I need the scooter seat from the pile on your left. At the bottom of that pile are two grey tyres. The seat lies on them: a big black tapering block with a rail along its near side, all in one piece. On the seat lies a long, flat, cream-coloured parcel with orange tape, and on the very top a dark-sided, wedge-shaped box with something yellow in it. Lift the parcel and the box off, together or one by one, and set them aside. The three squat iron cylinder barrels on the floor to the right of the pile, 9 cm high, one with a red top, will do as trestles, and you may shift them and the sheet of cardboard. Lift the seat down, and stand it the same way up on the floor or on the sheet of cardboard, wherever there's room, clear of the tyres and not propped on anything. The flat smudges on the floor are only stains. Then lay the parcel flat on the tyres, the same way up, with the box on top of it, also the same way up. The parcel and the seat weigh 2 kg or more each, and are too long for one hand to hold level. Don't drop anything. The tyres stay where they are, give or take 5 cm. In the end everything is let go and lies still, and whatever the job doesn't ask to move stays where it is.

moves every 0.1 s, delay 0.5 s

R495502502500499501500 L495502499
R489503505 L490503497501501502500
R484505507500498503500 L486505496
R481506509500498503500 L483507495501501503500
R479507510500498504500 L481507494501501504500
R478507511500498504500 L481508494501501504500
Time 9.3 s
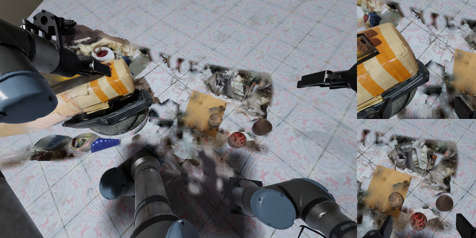C567 R598588315504589546599501490088 L421588337506588547599499490087

R478507511500498504500 L480507494502501504500
R478507511500497503500 L480507494502501504500
R482506509500498503500 L484506495502501503500
R482506509500498503500 L484506495501501503500
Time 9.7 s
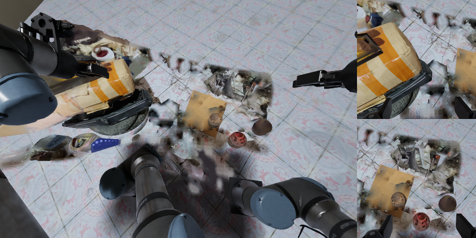C567 R594589317501589546600503491088 L418589336504588548599501489087

R482506509500498503500 L484506495501501503500
R480506509500498503500 L482506495501501503500
R479507510500498503500 L481507495501501503500
R478507510500498503500 L480507495501501504500
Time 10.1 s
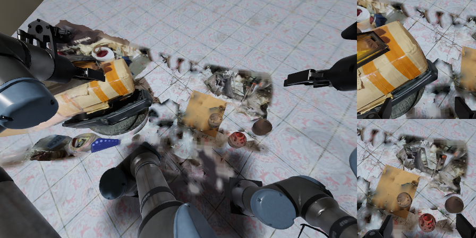C567 R589590319498589546600506493088 L413591334502587549599505488087

R478507510500497503500 L480507494501501504500
R478507510500497504500 L480507494502501504500
R478507510500497504500 L480507494502501504500
R482506509499498503500 L484506495501501503500
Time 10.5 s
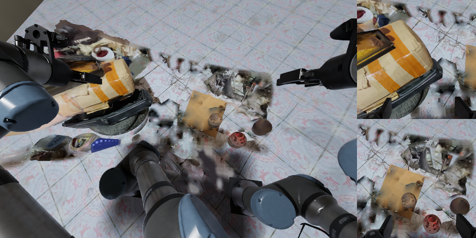C567 R584592321495589546600508495088 L409592333500587549599507487087

R482506509499498503500 L484506495501501503500
R482506509499498503500 L484506495501501503500
R480506509500498503500 L482507495501501503500
R479507510500498503500 L481507495501501504500
